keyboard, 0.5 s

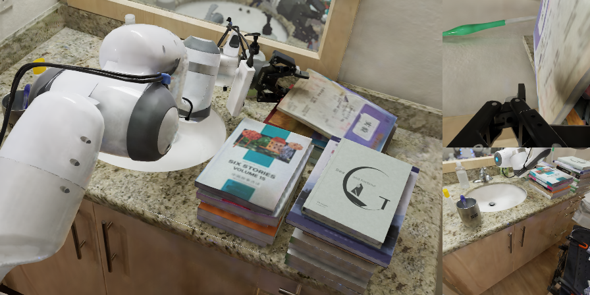R 250 683 965, 98 18 0, -18 98 2, 54. Camera 813, 6 68 73, 100 -8 0

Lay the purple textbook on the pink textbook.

> a18 f11 j15 z6
